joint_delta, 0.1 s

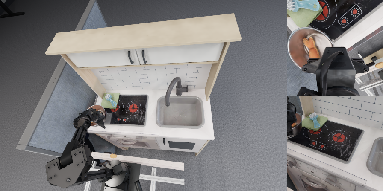R joints 32 -5 43 4 43 65, 212 133 84, 11 14 -98, -61 -78 -18, 5. Camera 9 -250 746, 47 24 -85, 14 -97 -19

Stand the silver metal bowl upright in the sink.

R431458555489493533495
